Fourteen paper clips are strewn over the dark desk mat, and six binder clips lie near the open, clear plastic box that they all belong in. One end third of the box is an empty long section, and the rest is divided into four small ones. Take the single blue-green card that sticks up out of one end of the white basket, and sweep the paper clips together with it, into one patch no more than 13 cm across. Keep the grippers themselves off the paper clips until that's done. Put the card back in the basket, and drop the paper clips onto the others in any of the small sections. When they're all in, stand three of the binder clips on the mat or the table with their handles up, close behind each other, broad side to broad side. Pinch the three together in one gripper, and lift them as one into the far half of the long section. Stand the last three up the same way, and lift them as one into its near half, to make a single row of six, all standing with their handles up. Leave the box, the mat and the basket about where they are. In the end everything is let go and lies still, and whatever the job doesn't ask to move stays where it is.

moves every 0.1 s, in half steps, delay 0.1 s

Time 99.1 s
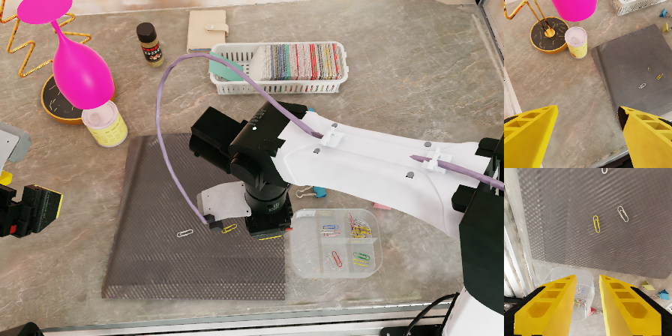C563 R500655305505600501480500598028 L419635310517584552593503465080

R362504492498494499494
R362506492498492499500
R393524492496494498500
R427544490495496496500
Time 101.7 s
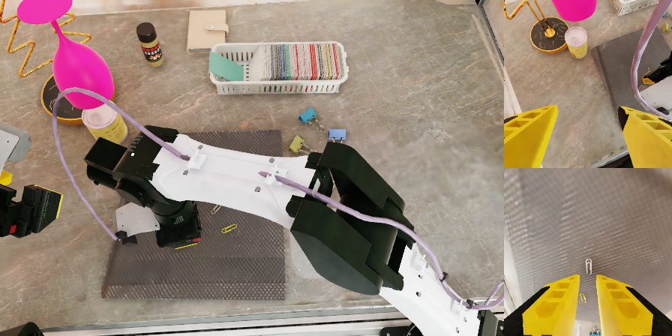C563 R469667303506600501474501596021 L419635310517584552593503465080

R498538504
R496528503
R499522502
R502520501
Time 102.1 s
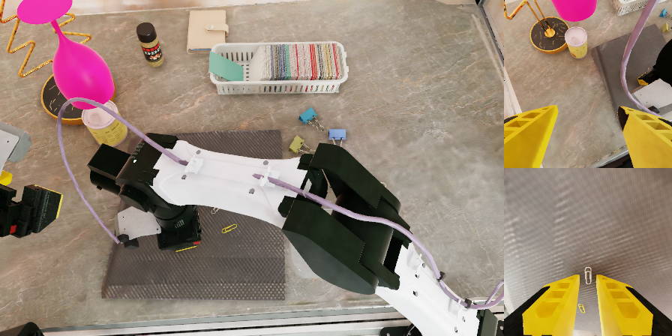C563 R469670304505600501474501596021 L419635310517584552593503465080

R502520501
R502520501
R501516503
R501510503
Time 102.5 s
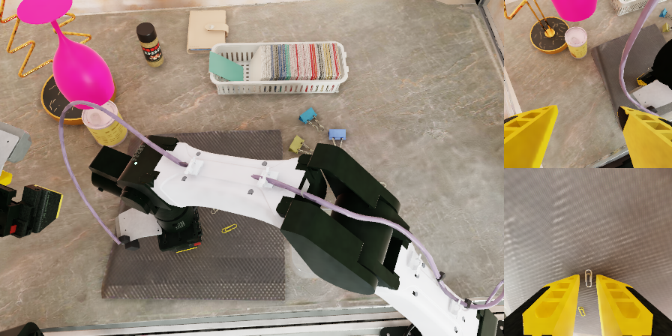C563 R469671303505600501474501597021 L419635310517584552593503465080

R501508503
R501508503
R502508501500500500495
R504508502501500498495
R504508502501500498494
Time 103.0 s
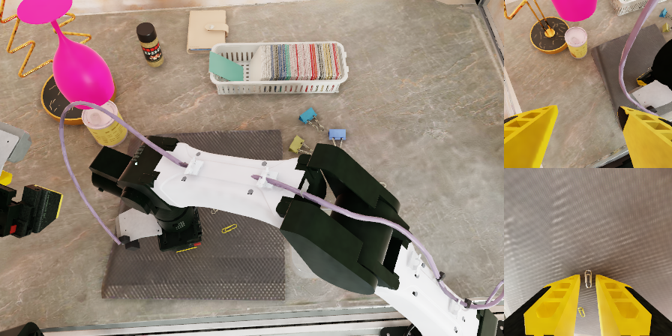C563 R469671303505600501474501597017 L419635310517584552593503465080

R504508502501500498494
R504508502501500498494
R504508502501500498495
R504508502501500498495
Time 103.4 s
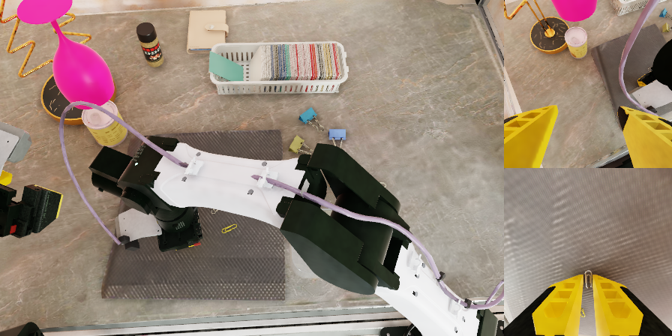C563 R469671303505600501474501596010 L419635310517584552593503465080

R504508500501500498495
R504508500501500498495
R505508503501500498495
R505508503501500498495
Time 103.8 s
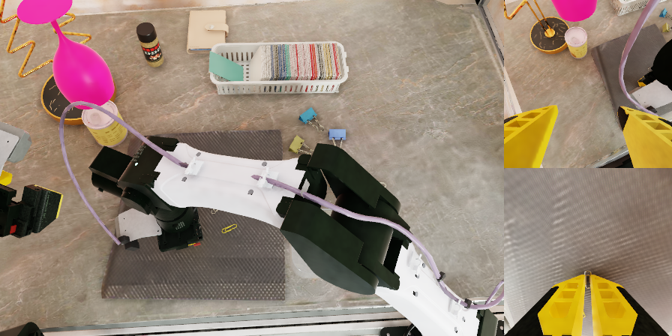C563 R468671303505600501474501597006 L419635310517584552593503465080

R505508503501500498507
R505508503
R505508503
R506508501
R505508503
R506508501
R506508501
R506508501
R505508503
R506484501
R508458502
R526440515
R544424528
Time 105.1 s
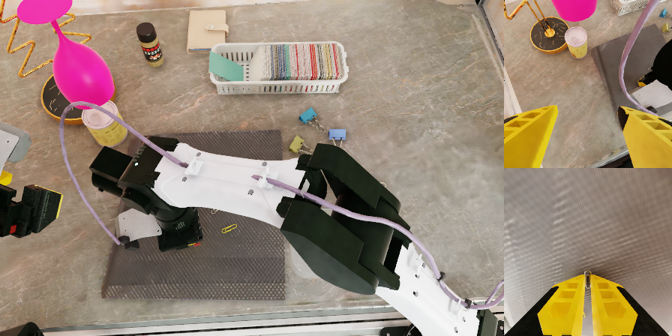C563 R469671303505600501474501597006 L419635310517584552593503465080

R576414545
R603402562
R622398569
R621402568505496504500
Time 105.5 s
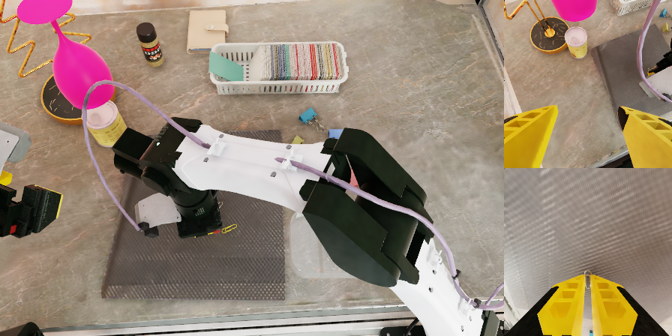C563 R479666309507600499477503597006 L419635310517584552593503465080

R619422547505524504500
R618438531505550504500
R621448520505574504500
R613448522508592506500
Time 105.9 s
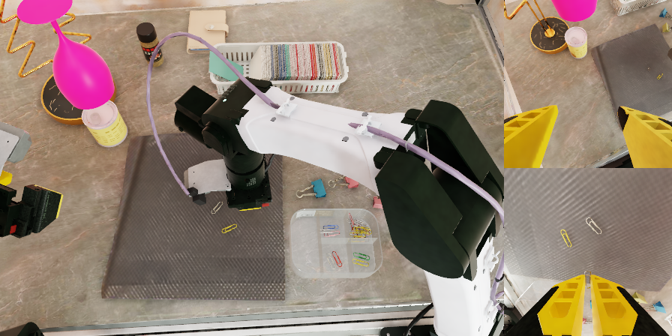C563 R499660316509600497492504600006 L419635310517584552593503465080

R610448525510602507500
R611452523510608507500
R611456522511606505500
R612458520511602505500
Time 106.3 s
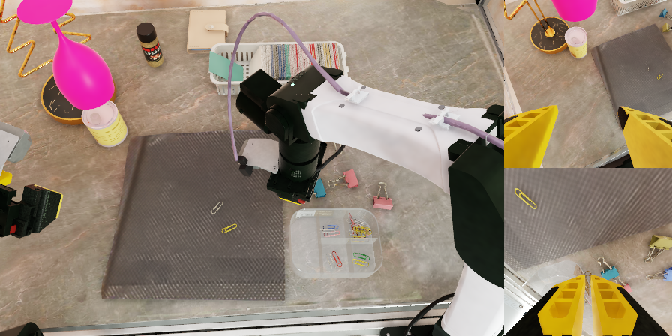C563 R520658318508599493547503588006 L419635310517584552593503465080

R598460504511582505500
R584462486511564505500
R564466462511538505500
R551468449511520505500
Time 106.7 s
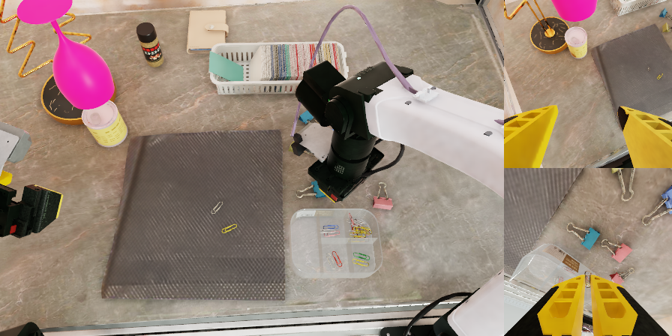C563 R534657317506599491574502567006 L419635310517584552593503465080

R542472444511510505500
R537474445511504505500
R527488462511504505500
R517500479509502504500
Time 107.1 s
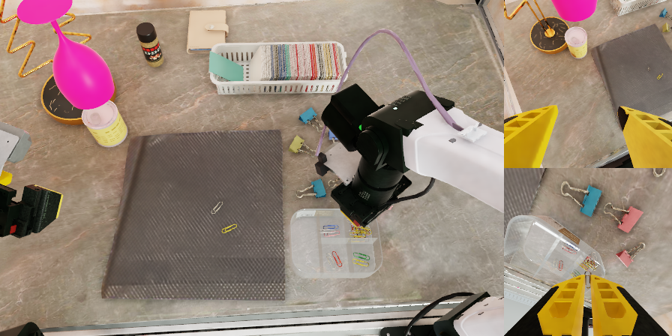C563 R541656307505600492577501563006 L419635310517584552593503465080

R508512497509502504500
R502518505509502504500
R499508511509502504500
R498496514509502504500
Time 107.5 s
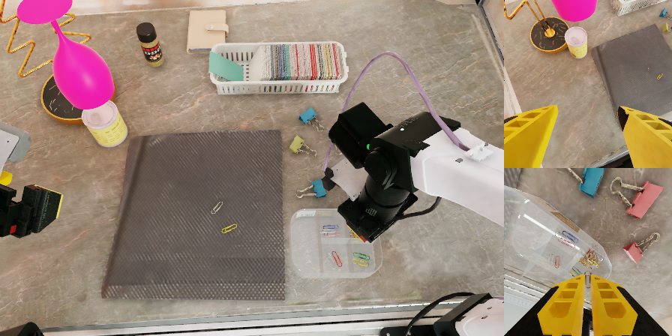C563 R543661303505600492578501563006 L419635310517584552593503465080

R498488514509502504500
R500486509507502503500
R501486507
R502486505
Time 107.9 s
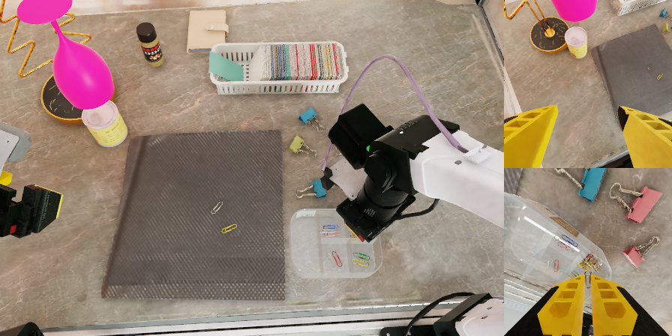C563 R543661304504600493578501563006 L419635310517584552593503465080

R500486504
R500486504
R500488504
R501492503
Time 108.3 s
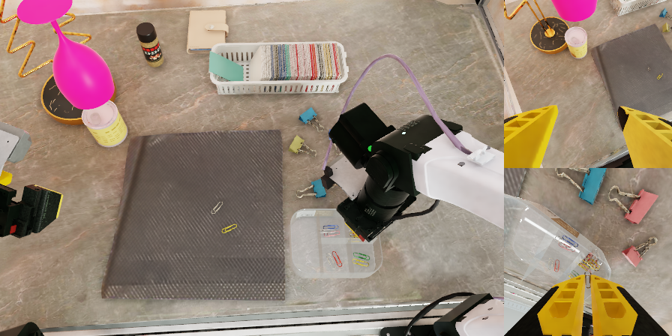C563 R543660305503600495578501563006 L419635310517584552593503465080

R500496500
hold
hold
R502496501498500499514
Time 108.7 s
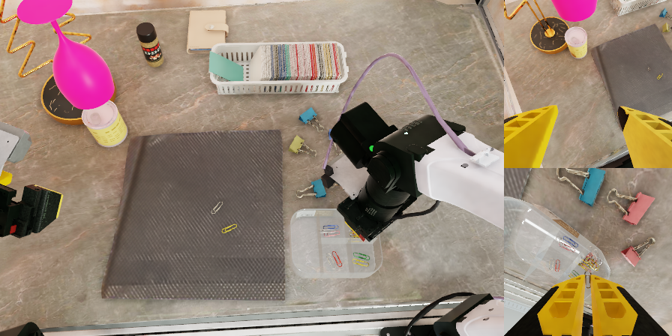C563 R543660305502600496578501563006 L419635310517584552593503465080

hold
hold
R499496502500500500496
R499496502
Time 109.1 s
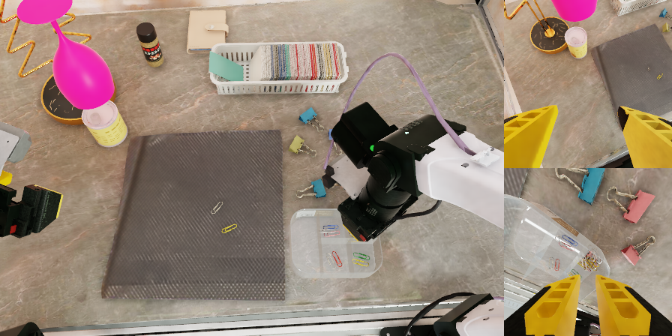C563 R543660304503600495578501563019 L419635310517584552593503465080

R499496502
R501498498498500499507
R502498496498500499507
R498474499498498499505
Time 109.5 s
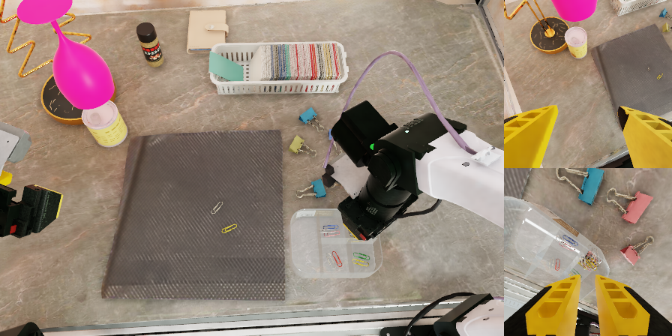C563 R543659305503600495578501563020 L419635310517584552593503465080

R493448506
R469442510502484501505
R450454507502468501500
R424486497497442496510
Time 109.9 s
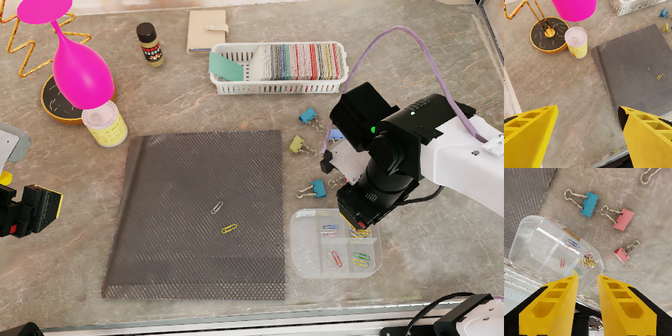C563 R539650308501600499576500565027 L419635310517584552593503465080

R402510496494422493508
R389526501494408493513
R386530504496402494509
R383526509499398497513
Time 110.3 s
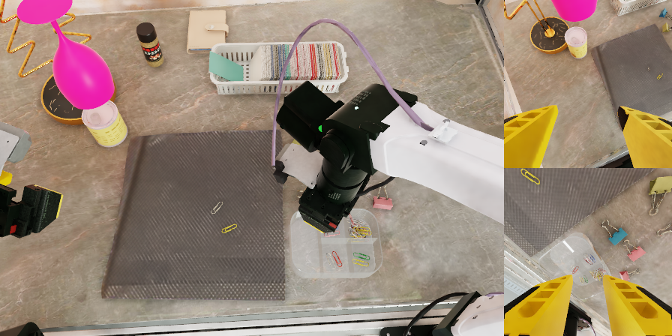C563 R522651307504600497544501590043 L419635310517584552593503465080

R377526513501396498508
R377528513501396498513
R378530511499396497509
R379530509499398497513
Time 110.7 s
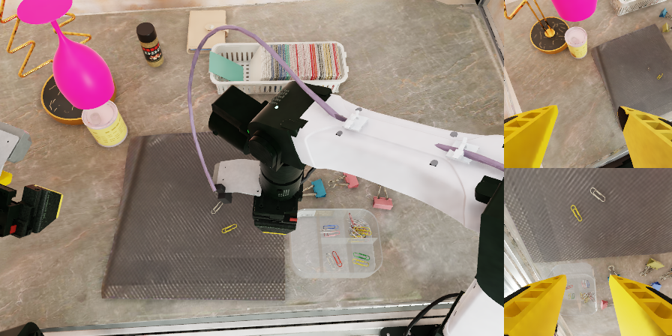C563 R503652310503600501497500600059 L419635310517584552593503465080

R382532506500400496508
R414552499498420495507
R446570492497440492500
R483566490496462489500
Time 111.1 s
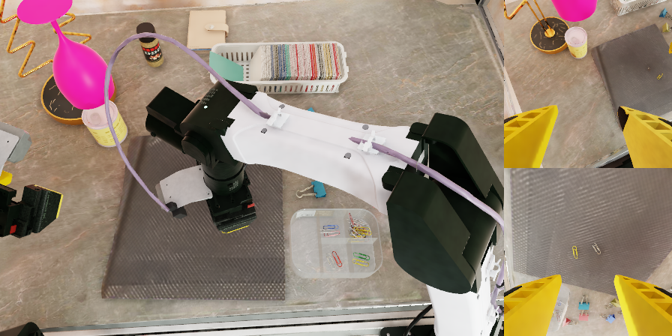C563 R488655312502600503462498592069 L419635310517584552593503465080

R489548495499476493500
R487530499501484498500
R486526498500488500500
R486526498500490500500
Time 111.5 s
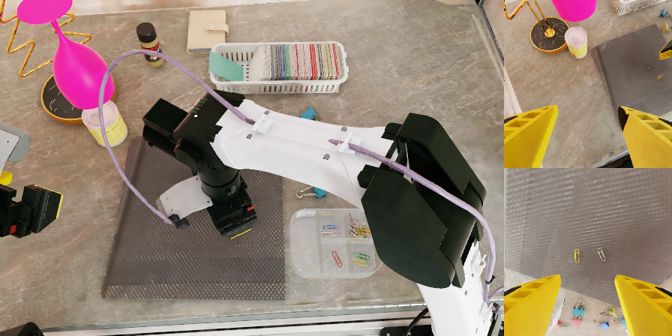C563 R487659311505600502454501589070 L419635310517584552593503465080

R486524498501492498500
R490522498501492498500
R494516499
R497506501
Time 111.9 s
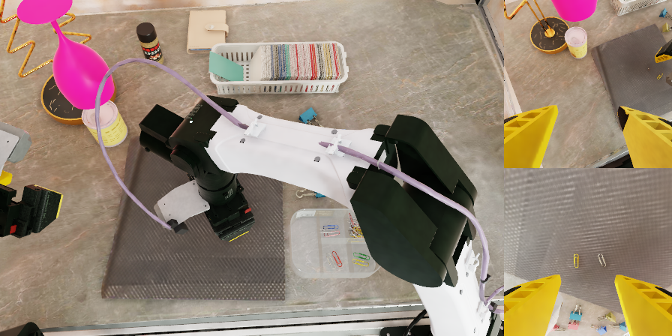C563 R486661311505600502450501587070 L419635310517584552593503465080

hold
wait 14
R503520504
R502538505500502500500
R501550507
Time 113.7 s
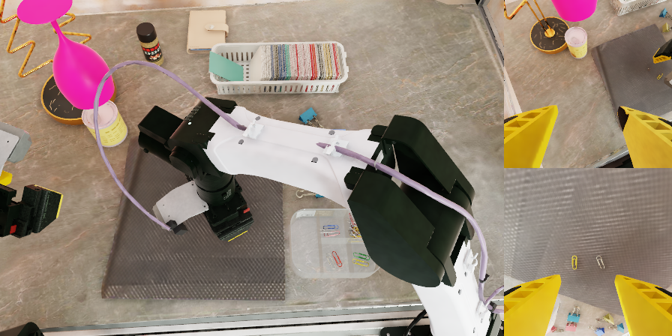C563 R486662311505600502449500586070 L419635310517584552593503465080

R497554507
R496546509
R497538505
R498524504
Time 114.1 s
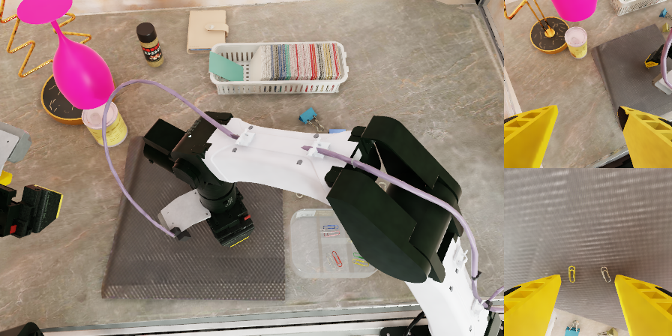C563 R486670311506600501449502586070 L419635310517584552593503465080

R497512505
R497510505
R498510504
R498510504
R498510504
R498510504
R498510504
R498510504499500502495
R498510504499500502495
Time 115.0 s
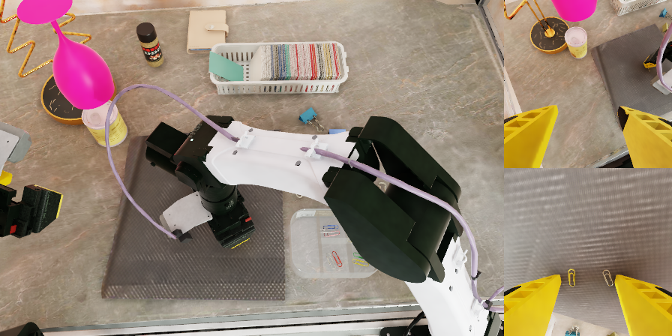C563 R486671311506600502449502586069 L419635310517584552593503465080

R498510504501500503494
R499510502499500502494
R502508501500500500494
R502508501498500499494
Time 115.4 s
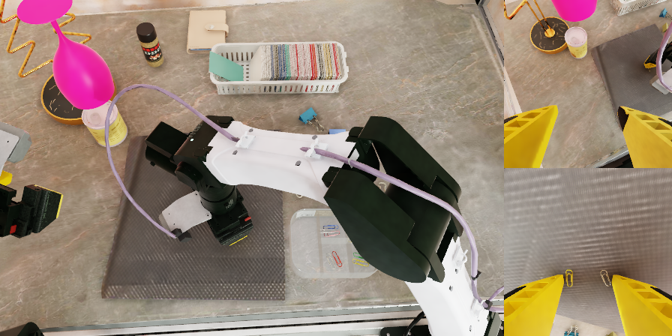C563 R486671311505600503449501586061 L419635310517584552593503465080

R502508501498500499494
R502508501498500499494
R502508501498500499494
R502508501498500499494
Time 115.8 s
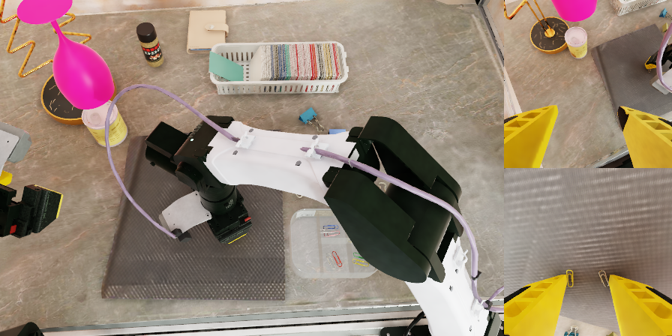C563 R486671311505600502449501586053 L419635310517584552593503465080

R504508502498500499494
R504508502498500499494
R502508501498500499494
R504508502498500499494
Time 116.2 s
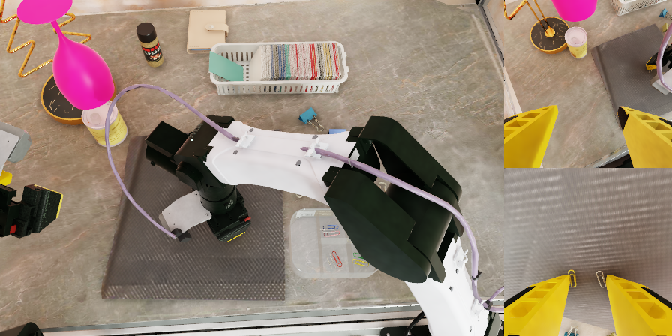C563 R486671311505600502449500586045 L419635310517584552593503465080

R504508502499500497494
R504508502499500497494
R504508500499500497494
R503508499499500497494
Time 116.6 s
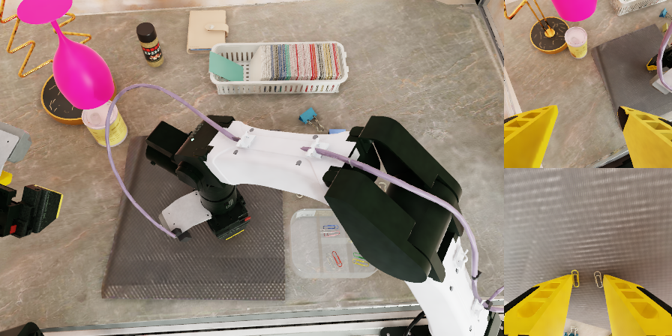C563 R486671311505600502449500586038 L419635310517584552593503465080

R503508499499500497494
R504508500499500497494
R504508500499500497494
R504506500499500497494
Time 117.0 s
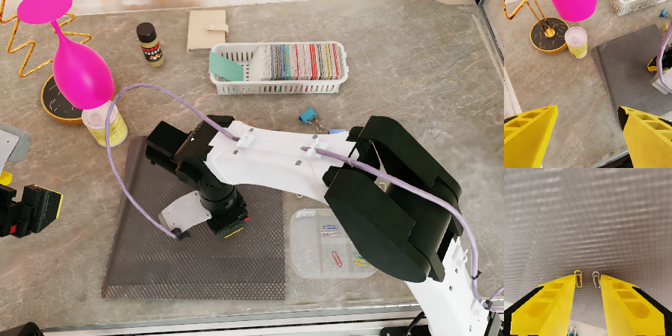C563 R486671311504600502449500586031 L419635310517584552593503465080

R504506500499500497494
R504506500498500499494
R503506499498500499494
R503506499501500498494
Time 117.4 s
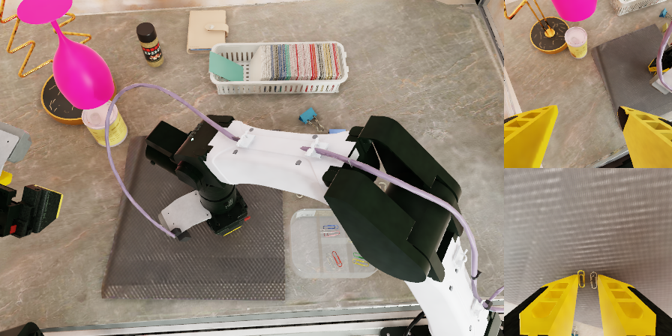C563 R485671311504600502449500586023 L419635310517584552593503465080

R504506500501500498494
R504506500499502497494
R505506498499502497494
R505506498499500497494
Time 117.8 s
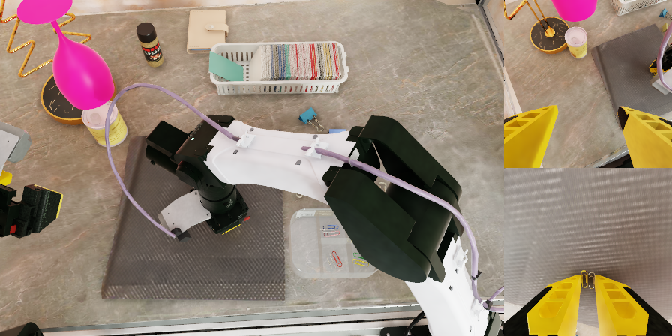C563 R485671311504600502449500586016 L419635310517584552593503465080

R503506499499500497494
R504506500499500497495
R503506499501500498495
R503506499501500498507
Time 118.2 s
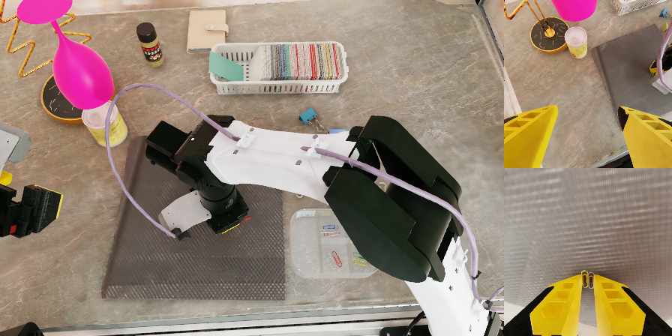C563 R485671311504600502449500586014 L419635310517584552593503465080

R503506499
R505506498
R505506498
R505506498
R505506498
R505506498
R505506498
R505506498
R505480498
R506454496
R528434507499500497500
R550416515
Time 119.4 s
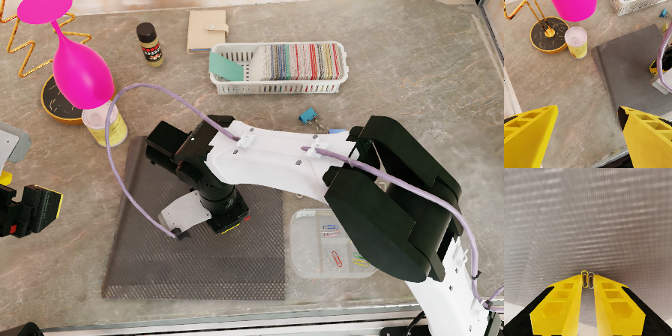C563 R486671311505600502449501586014 L419635310517584552593503465080

R579400530
R598384540505502504500
R603386531506522507500
R598400517506542505500
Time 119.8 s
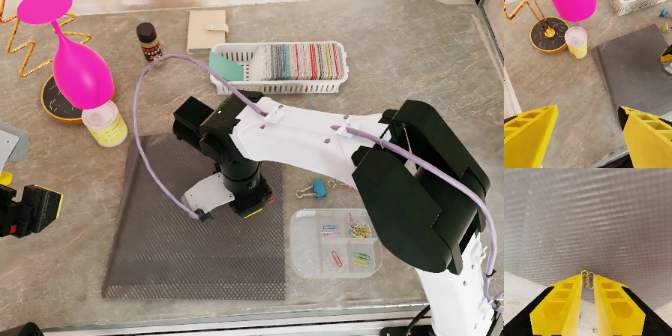C563 R498666318507600499453504588014 L419635310517584552593503465080

R585424502505566503500
R579438493504586502500
R575442491504602502500
R574440497506612505500
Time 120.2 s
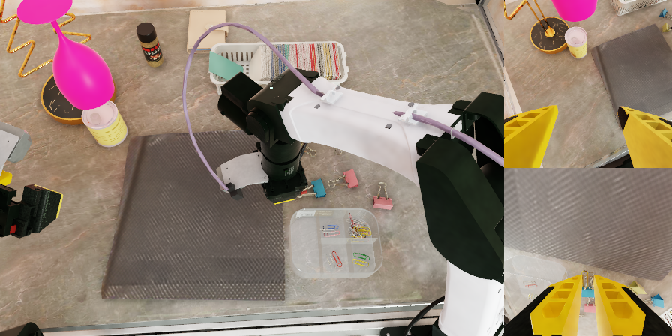C563 R513661320508600497488504599014 L419635310517584552593503465080

R573440499509616504500
R572442501509616504500
R568444501509614504500
R566446500511610505500
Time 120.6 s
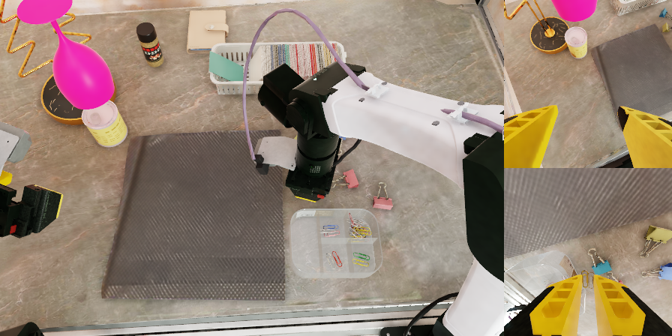C563 R525659321507599493542503591014 L419635310517584552593503465080

R561448487511592505500
R558448476511576505500
R548452459511550505500
R542456444511530505500
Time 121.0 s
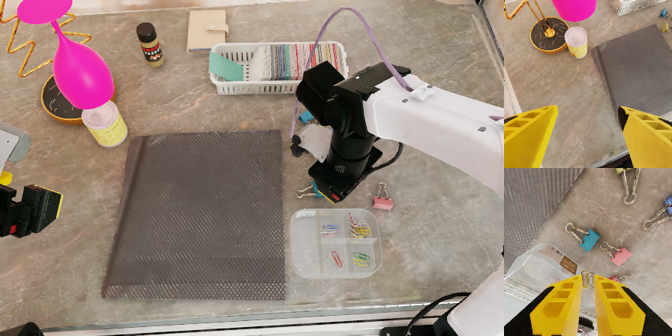C563 R534658318506599491571502570014 L419635310517584552593503465080

R537460436513516506500
R533462436513510506500
R521474455513508506500
R510486474513506506500
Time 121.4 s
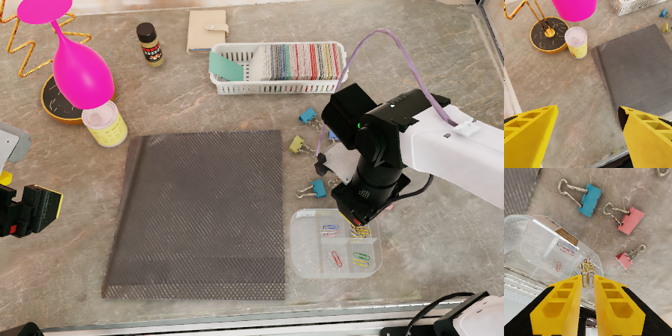C563 R542657308505599491576502565014 L419635310517584552593503465080

R502502490511504505500
R498510499511504505500
R494496508514504507500
R490484513514504507500
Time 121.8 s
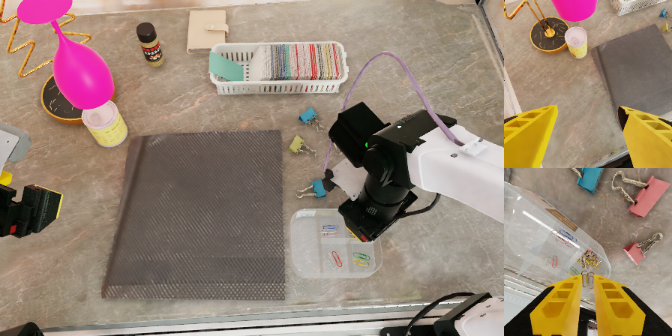C563 R544662303506599489577502564014 L419635310517584552593503465080

R489476515513504506500
R490474511513504506500
R491474509511504505500
R492474507511504505500
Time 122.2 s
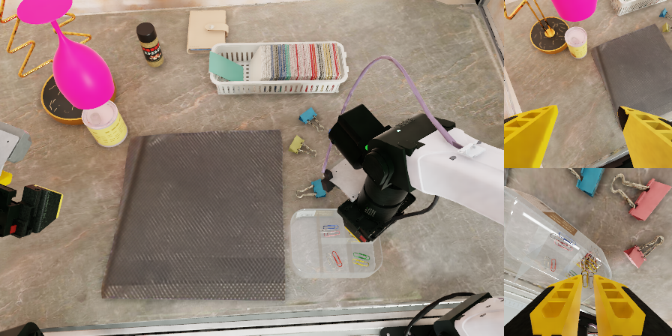C563 R544663304505599491577502564014 L419635310517584552593503465080

R494474508509504504500
R495478506507502503500
R496486505
R496490503
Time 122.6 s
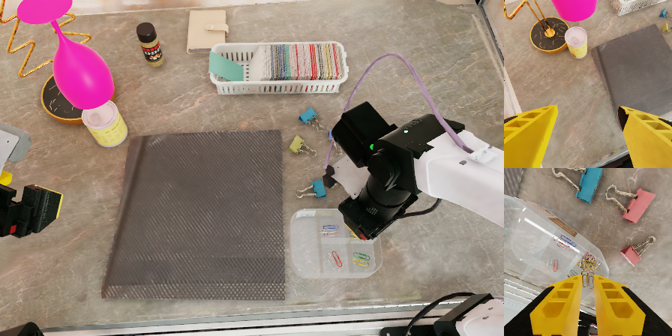C563 R543661305503600494578501562014 L419635310517584552593503465080

R499492502
R499494502
hold
hold
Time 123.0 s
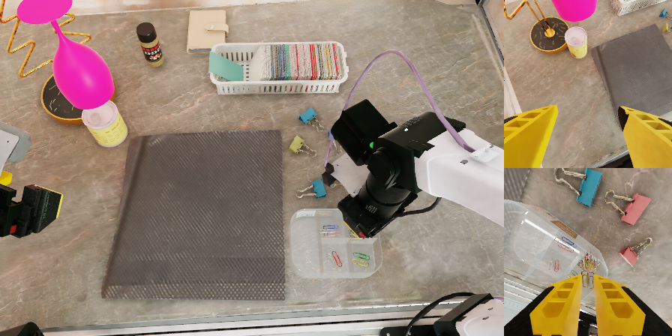C563 R543660305503600495578501562014 L419635310517584552593503465080

hold
hold
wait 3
R500500500
R500498500502500501514
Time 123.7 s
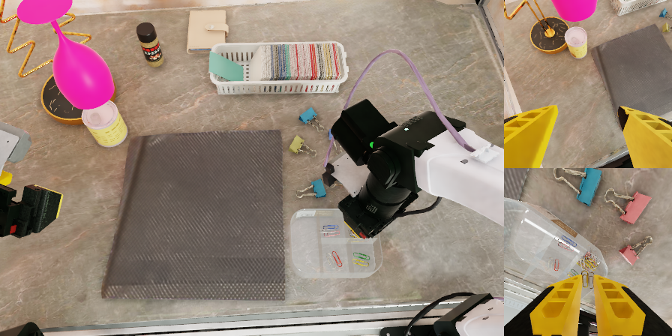C563 R543659305503600495578501562014 L419635310517584552593503465080

R500498500500500500509
R500498500500500500508
hold
R502500496498500499506
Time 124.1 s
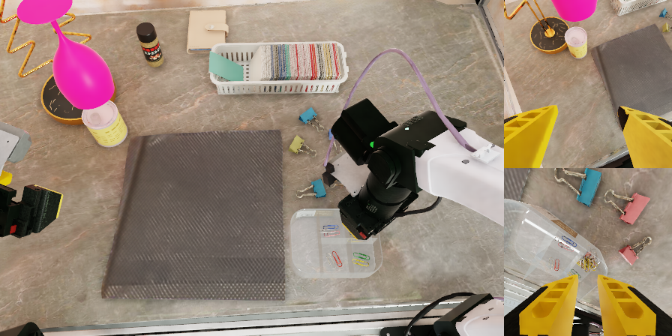C563 R543659305503600495578501562025 L419635310517584552593503465080

R503498493
R498470499
R493442506500498500500
R483444521499476493508
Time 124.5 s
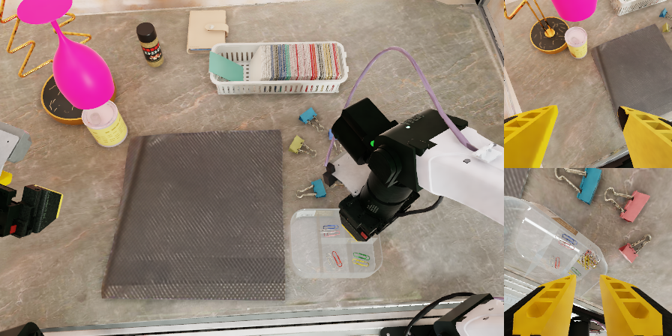C563 R542656306503600495578501562030 L419635310517584552593503465080

R480462528497454483508
R479496534489426468511
R480524542482406458507
R477534553482392454500
